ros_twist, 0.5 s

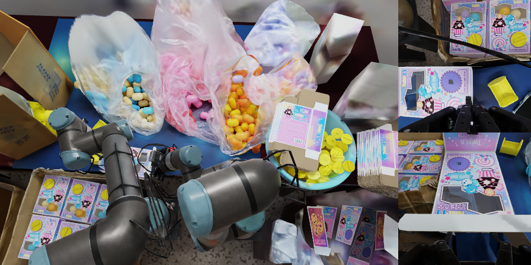R 216 195 29, 9 55 -83, 98 -17 0, 63. L 253 386 112, -4 -15 -99, 18 97 -15, 2. Camera -103 0 1209, 38 0 -93, 0 -100 0

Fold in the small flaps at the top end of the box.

right_twist: {linear: {x: -0.001, y: -0.045, z: 0.024}, angular: {x: 0.00, y: 0.00, z: 0.00}}
right_gripper: {position: 0.088}
left_twist: {linear: {x: 0.000, y: 0.000, z: 0.000}, angular: {x: 0.00, y: 0.00, z: 0.00}}
left_gripper: {position: 0.001}
